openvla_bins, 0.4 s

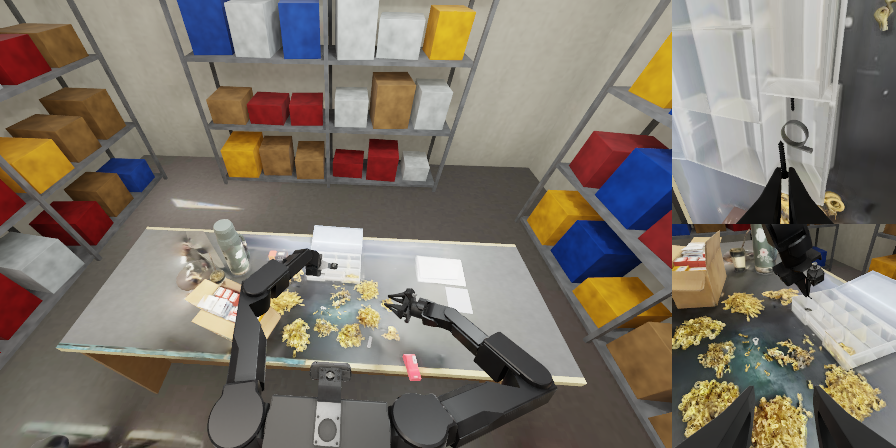R 207 300 1063, -85 -14 50, 47 -63 61, 37. L -95 214 1303, 3 38 93, -10 92 -37, 4. Camera 1156, 0 -70 -71

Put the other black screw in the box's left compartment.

128 128 128 128 128 128 97 129 132 132 127 127 127 0
